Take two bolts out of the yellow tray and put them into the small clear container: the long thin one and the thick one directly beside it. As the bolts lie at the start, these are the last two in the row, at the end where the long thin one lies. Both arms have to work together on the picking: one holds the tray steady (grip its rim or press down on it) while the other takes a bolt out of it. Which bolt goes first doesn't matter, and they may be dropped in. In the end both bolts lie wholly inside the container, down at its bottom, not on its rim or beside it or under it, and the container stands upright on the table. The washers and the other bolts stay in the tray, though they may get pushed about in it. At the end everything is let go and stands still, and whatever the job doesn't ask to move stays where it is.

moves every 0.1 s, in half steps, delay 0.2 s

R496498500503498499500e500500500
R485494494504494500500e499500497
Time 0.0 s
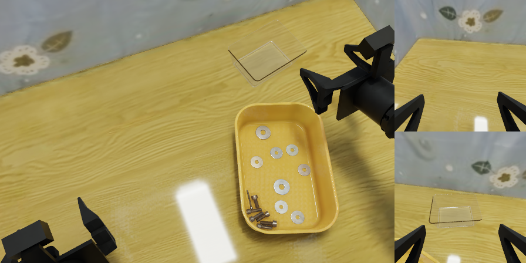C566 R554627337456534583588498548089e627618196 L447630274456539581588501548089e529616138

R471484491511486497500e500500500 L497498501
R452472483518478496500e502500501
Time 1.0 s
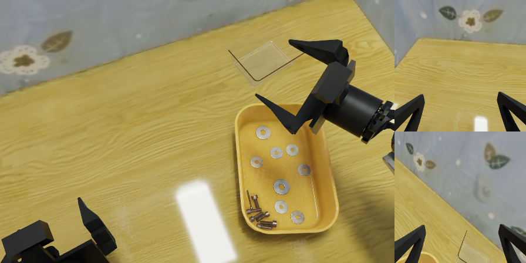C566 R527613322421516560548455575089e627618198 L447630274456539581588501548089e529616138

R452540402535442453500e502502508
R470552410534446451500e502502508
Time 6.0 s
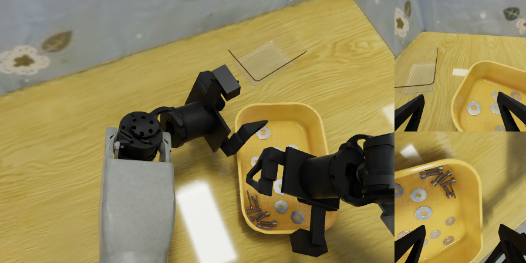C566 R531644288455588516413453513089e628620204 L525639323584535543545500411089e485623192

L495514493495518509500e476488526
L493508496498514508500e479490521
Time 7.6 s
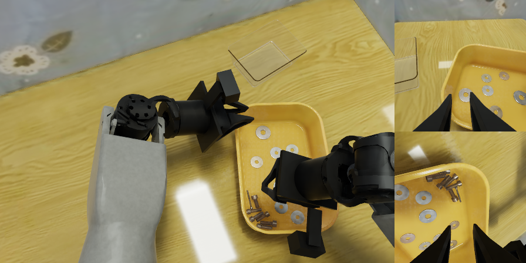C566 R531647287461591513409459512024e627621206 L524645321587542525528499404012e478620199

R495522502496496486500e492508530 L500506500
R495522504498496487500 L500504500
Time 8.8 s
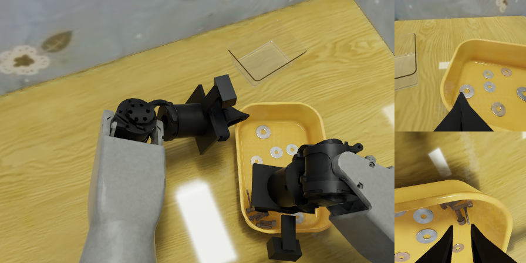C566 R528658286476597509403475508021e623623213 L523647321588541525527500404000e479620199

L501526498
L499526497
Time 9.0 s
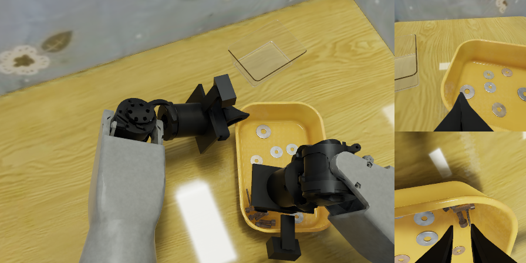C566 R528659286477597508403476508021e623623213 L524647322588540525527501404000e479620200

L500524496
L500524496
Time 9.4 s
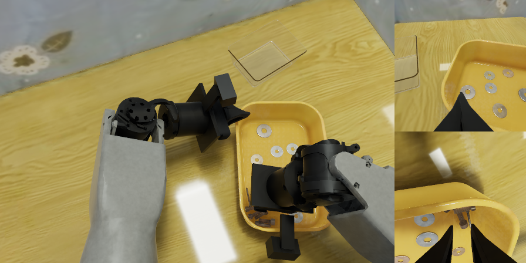C566 R528659286477597509403476508021e623623214 L524647322588540525527501404000e479620200

L499522493
L499522493
L499522493
L499522493
L499522493
L498522495
L499522493
R498504508 L501522494
R494506515 L498522495
R493512512 L499522493
R493514505 L499522493
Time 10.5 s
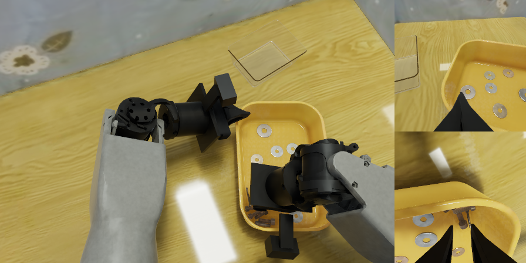C566 R528660287477597509403476508021e623624214 L524647322588540525527501404000e479620200

R497516501 L499522493
R499514502 L499522493
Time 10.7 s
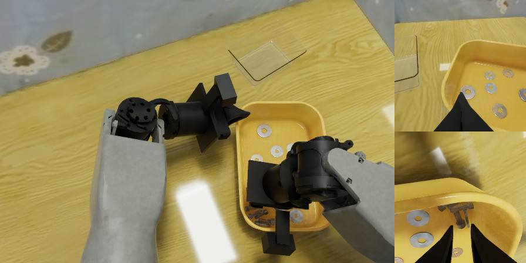C566 R526661289476597509403476508021e622624215 L524647322588540525527501404000e479620200

R499510502 L499522493
R500508500 L499522493
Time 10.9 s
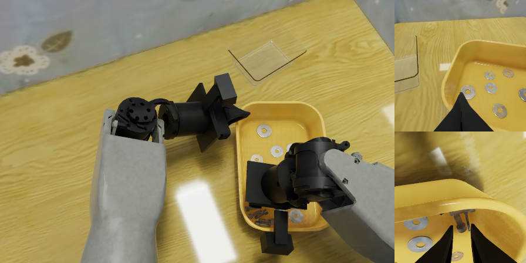C566 R526662289476597509403476508021e622624216 L524647322588540525527501404000e479620200

R500504500498500499495 L499522493
R500504500498500499495 L498522495
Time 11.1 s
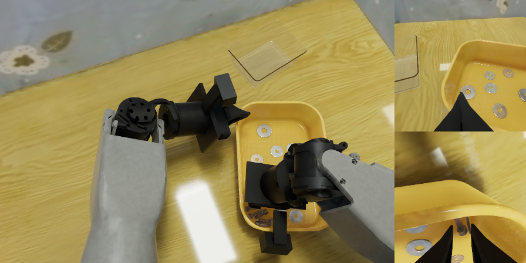C566 R526663289477597509403476508021e622624216 L524647322588540525527501404000e479620200

R500504500500500500490 L499522493
R500502500500500500492 L499522493
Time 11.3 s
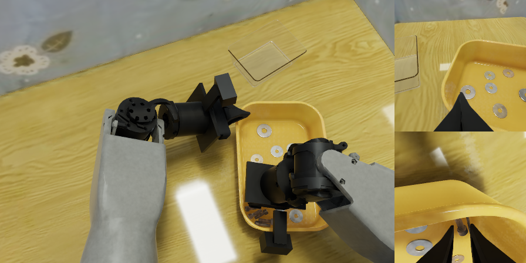C566 R527663289477597509403476508017e622624216 L524647322588540525527501404000e479620200

R501502498500500500494 L499522493
R501502498500500500494 L499522493
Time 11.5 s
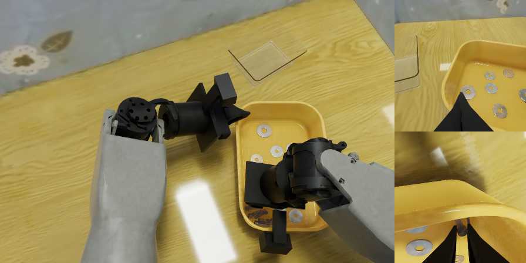C566 R526663289477597509403476508013e622624216 L524647322588540526527501404000e479620200

R501502498500500500495 L499522493
R500500500500500500495 L499522493
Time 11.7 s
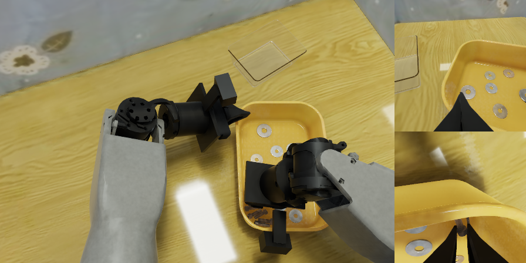C566 R526663289477597509403476508012e622624216 L524647322588540526527501404000e479620200

R501490498500500500505 L499522493
R504478497 L499522493
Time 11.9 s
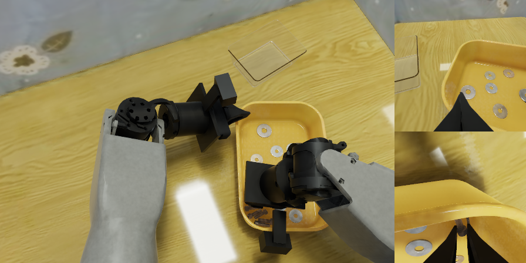C566 R526663289477597509403476508012e622624216 L524647322588540526527501404000e479620200

R509450500497504514500 L499522493
R509426500497510530500 L499522493
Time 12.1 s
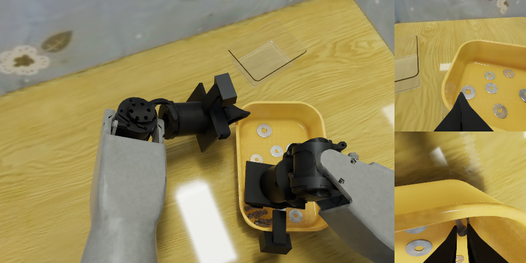C566 R527663289477597509403476508012e622624216 L524647322588540526527501404000e479620200

R514420508499514531500 L499522493
R515426506498512529500 L499522493
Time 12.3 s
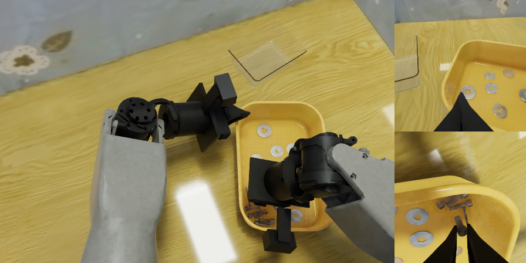C566 R527655290468594509406467511012e624623214 L524647322588540526527501404000e479620200

R505446507499508522500e521494491 L499522493
R502464508501504514500e517496498 L499522493
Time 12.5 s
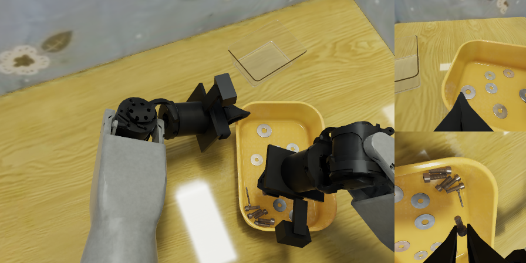C566 R529650291461592509409460515012e625622212 L524647322588540526527501404000e479620200

R501484503501500507500 L499522493
R503494499 L499522493
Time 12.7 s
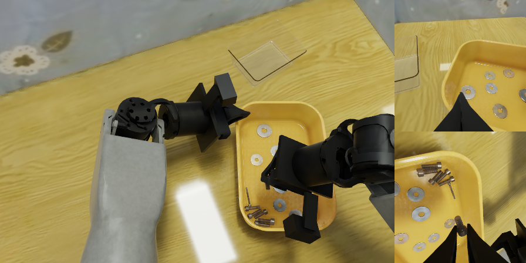C566 R529645292455589511413454517012e627622211 L524647322588540526527501404000e479620200

R501498498 L499522493
R499496497 L499522493
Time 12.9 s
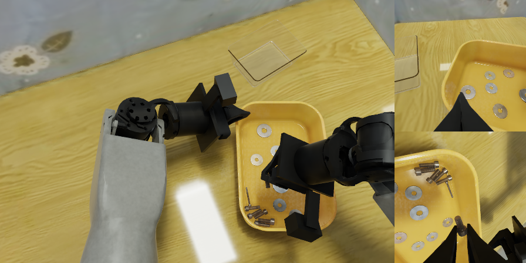C566 R529644292454588511414453517012e628622211 L524647322588540526527501404000e479620200

R499496497 L499522493
R498496499 L499522493
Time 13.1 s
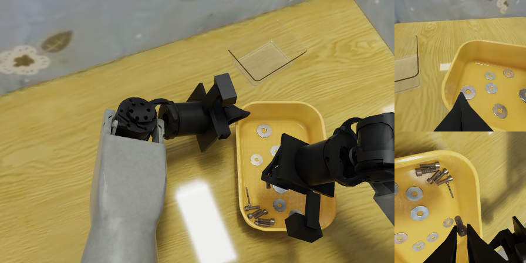C566 R529644292453588510414452517012e628622211 L524647322588540526527501404000e479620200

L499522493
L499522493
L499522493
L499522493
L499522493
L499522493
L499522493
R505494528496510503500 L499522493
R509488558492518507500 L499522493
R512486573493522508500 L499522493
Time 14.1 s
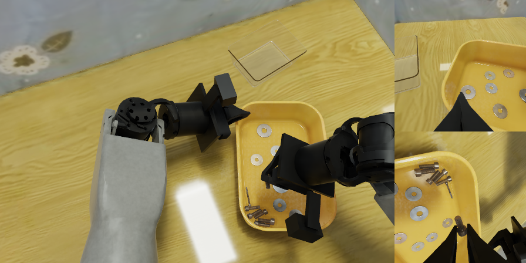C566 R529643292452587510415451519012e627622211 L524647322588540526527501404000e479620200

R501488572493522508500 L499522493
R501492567489522508500 L499522493
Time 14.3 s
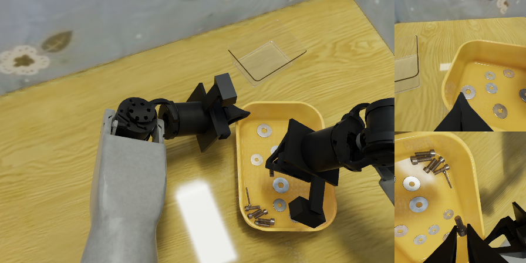C566 R531642299451587511417450525012e626623213 L524647322588540526527501404000e479620200

R502494563489520508500 L499522493
R502494570492520507500 L499522493
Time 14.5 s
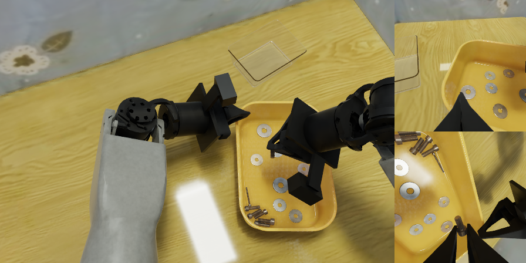C566 R532641305450586513421449533012e622624215 L524647322588540526527501404000e479620200

R499496571489522508500e469510547 L499522493
R497498567488520505500e474508550 L499522493
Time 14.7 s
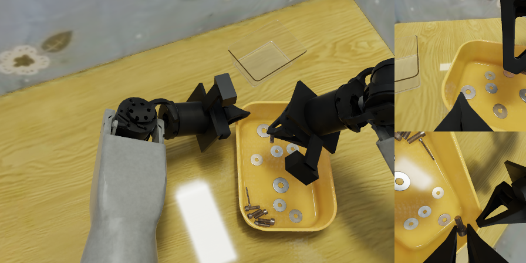C566 R533640314448584514426448541012e618625219 L524647322588540526527501404000e479620200

R499500571489520503500 L499522493
R500502573488522505500 L499522493
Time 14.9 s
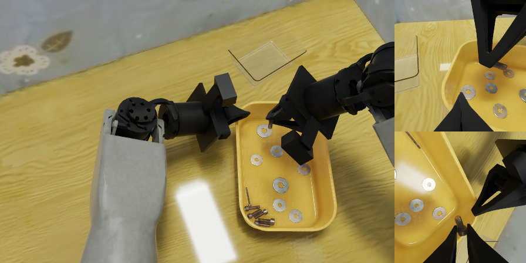C566 R533640318447584514430448548012e616626223 L524647322588540526527501404000e479620200

R500502569488520505500 L499522493
R492504564486518504500e473502556 L499522493
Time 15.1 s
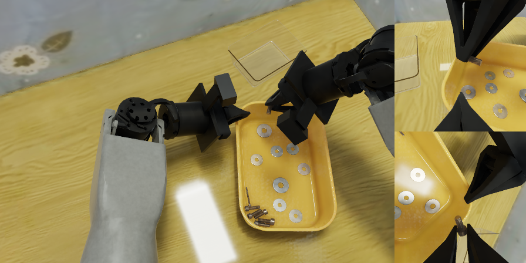C566 R533640326447584514434449555012e613626227 L524647322588540526527501404000e479620200

R492506569485520503500e478500563 L499522493
R496506569487518502500 L499522493
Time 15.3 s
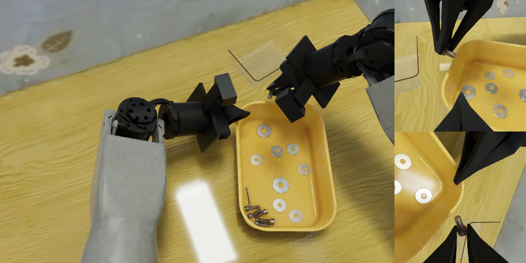C566 R534641332447583515439450562012e609627232 L524647322588540526527501404000e479620200

R501506572487518502500 L499522493
R496508569484518500500 L499522493
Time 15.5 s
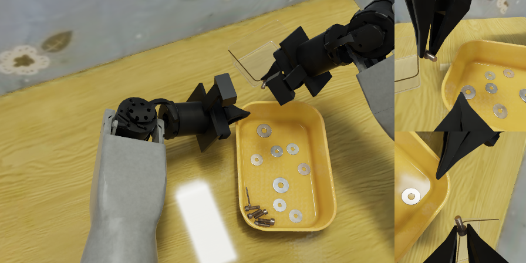C566 R533642340447583514445453569012e606626239 L524647322588540526527501404000e479620200

R494510563484516500500e483492564 L499522493
R491500541492510502500e500494546 L499522493
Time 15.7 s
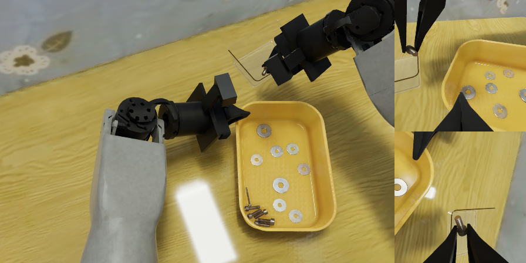C566 R534643347448584513450458575012e604626245 L524647322588540526527501404000e479620200

R498504533494508499500 L499522493
R503510531492508498500 L499522493
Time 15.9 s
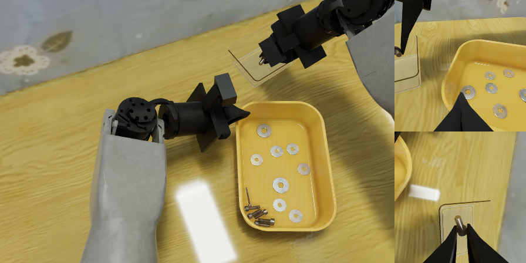C566 R532643351447584511453460578012e602625248 L524647322588540526527501404000e479620200

R499512531491508500500 L499522493
R496502528493506501500e506492535 L499522493
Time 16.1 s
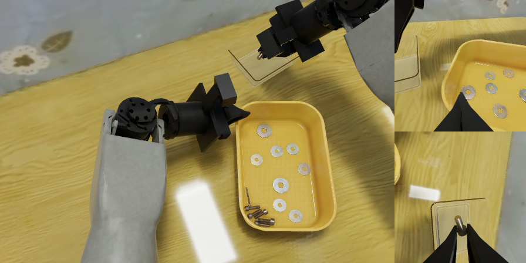C566 R533644354448585511455462581012e602625252 L524647322588540526527501404000e479620200

R497502521493506501500e514492533 L499522493
R503504520497504498500 L499522493
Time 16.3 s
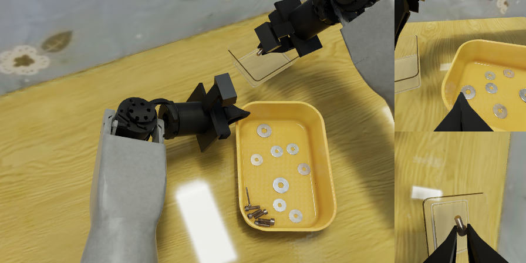C566 R532645356448585510457463582012e601624254 L524647322588540526527501404000e479620200

R504504521497504498500 L499522493
R497504517496504500500 L499522493
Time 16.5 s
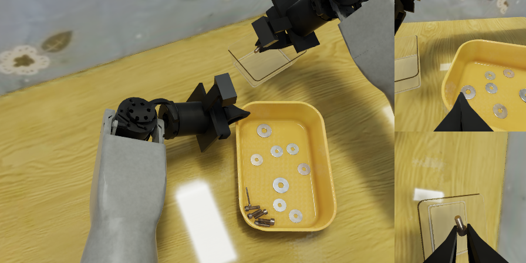C566 R532645358448585509458465584012e603624257 L524647322588540526527501404000e479620200

R497502517496504500500e510494524 L499522493
R498502512e517494523 L499522493
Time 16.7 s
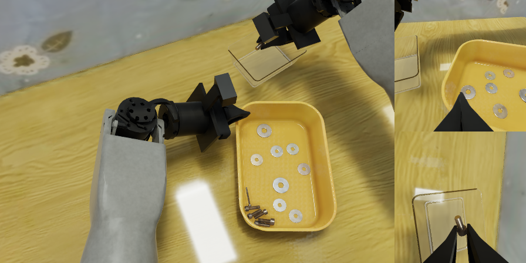C566 R532645360448585509459466585012e602623258 L524647322588540526527501404000e479620200

R505502512 L499522493
R505502507 L499522493
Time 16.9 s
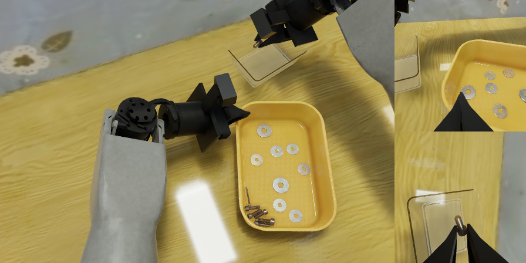C566 R531645361448585508459467585012e603623261 L524647322588540526527501404000e479620200

L499522493
L499522493
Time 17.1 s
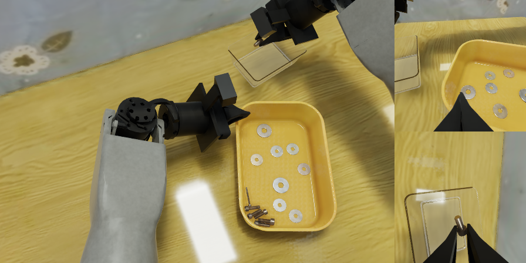C566 R532645362448585508459467585012e604623262 L524647322588540526527501404000e479620200

L499522493
L499522493
L499522493
L499522493
L499522493
L499522493
L499522493
L499522493
L499522493
R500520500 L499522493
R500538500 L499522493
R502544497 L499522493
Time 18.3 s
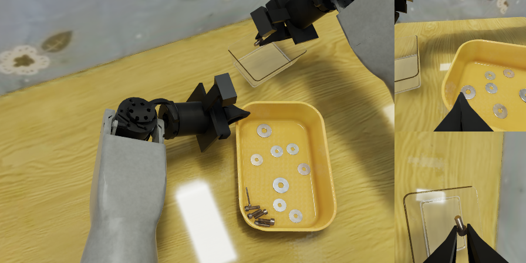C566 R532646362448585508460467586012e604622262 L524647322588540526527501404000e479620200

R502538497 L499522493
R501526494498500499514 L499522493
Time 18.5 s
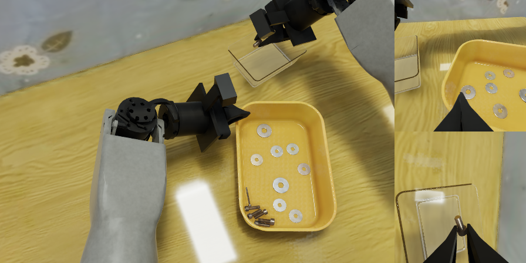C566 R532650363448585509461467586012e604623261 L524647322588540526527501404000e479620200

R499512493498500499512 L499522493
R500504496500500500509e509500500 L499522493
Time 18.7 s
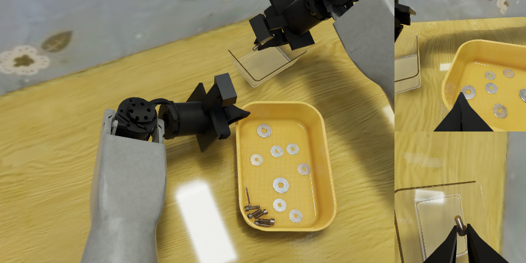C566 R532653363448585509461467586015e604623261 L524647322588540526527501404000e479620200

Re510500503 L499522493
R500504496 L499522493
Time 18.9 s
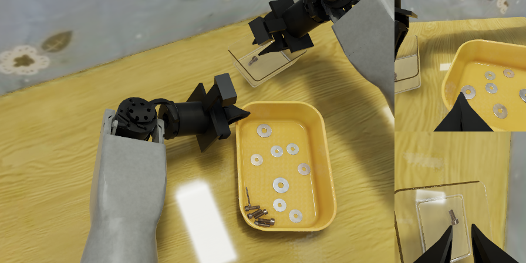C566 R532653363448585508461468586023e604623261 L524647322588540526527501404000e479620200

R505504498 L499522493
R506462490500498504500 L499522493
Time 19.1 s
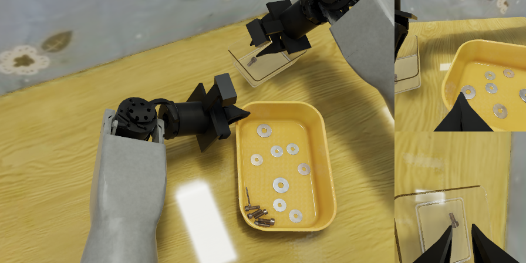C566 R531653362448585508460467586024e605623261 L524647322588540526527501404000e479620200

R508420482503494511500 L499522493
R514426462511488522500 L499522493
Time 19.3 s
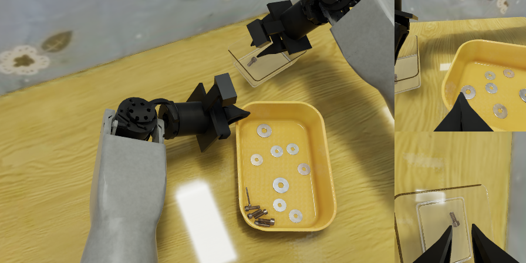C566 R532652361447585508461468586024e606623260 L524647322588540526527501404000e479620200

R520460447514484528500 L499522493
R527498423514482528495e564512419 L499522493
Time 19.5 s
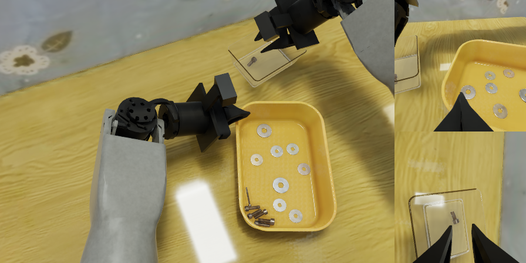C566 R532641360440580509460460583024e608623258 L524647322588540526527501404000e479620200

R526510416513482526495e565508413 L499522493
R517506445509488517491 L499522493
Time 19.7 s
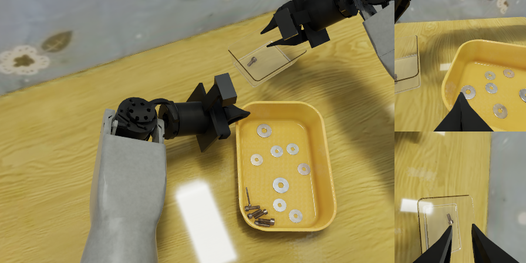C566 R534639355433574510460453579023e611624253 L524647322588540526527501404000e479620200

R513498448512490511494 L499522493
R504484443521488516500 L499522493
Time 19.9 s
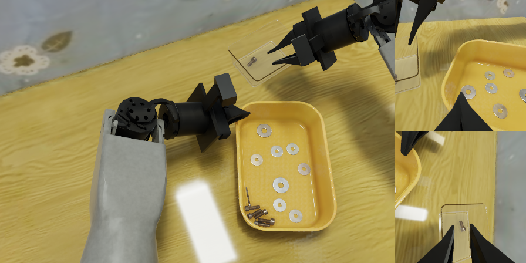C566 R537641347427568508459448575017e617625245 L524647322588540526527501404000e479620200

R507490438517488514500 L499522493
R508508429514488503500 L499522493
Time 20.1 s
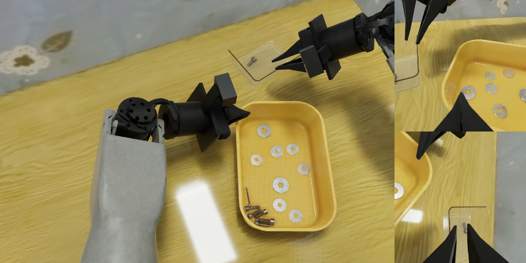C566 R537639344424564510459441570013e620625240 L524647322588540526527501404000e479620200

R502504426521488500500 L499522493
R498492426523488504500 L499522493
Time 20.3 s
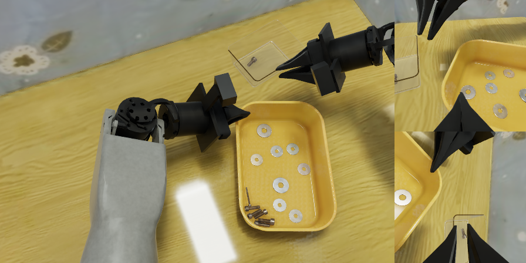C566 R539640336421561510458435564013e624625232 L524647322588540526527501404000e479620200

R494500421521490496500 L499522493
R491510422520490488500 L499522493
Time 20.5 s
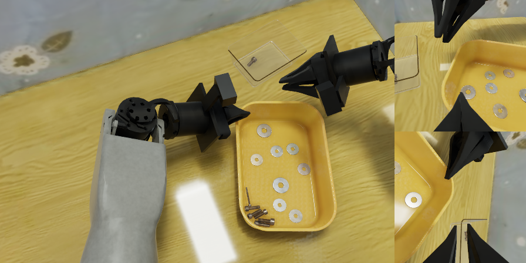C566 R539638331420559512457430557013e627624228 L524647322588540526527501404000e479620200

R486506423518490489500 L499522493
R484500427518492485500 L499522493
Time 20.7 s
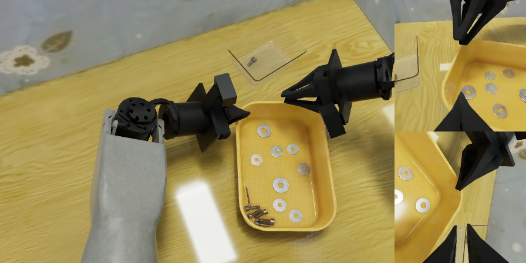C566 R539639324422561514452427550013e629623221 L524647322588540526527501404000e479620200

R484504427519492478500 L499522493
R482502437513492484500 L499522493
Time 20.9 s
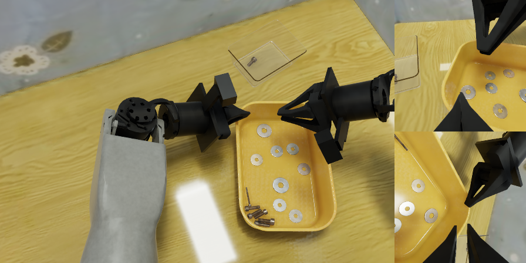C566 R537640317425564516447427543013e631622215 L524647322588540526527501404000e479620200

R480504438511492481500 L499522493
R483508440513494473500 L499522493
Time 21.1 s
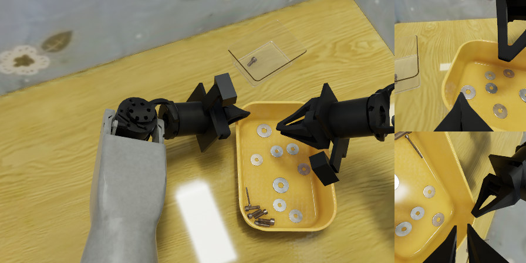C566 R534640308429569517439429535013e633620210 L524647322588540526527501404000e479620200

R479502447508494482500 L499522493
R481504448505494480500 L499522493
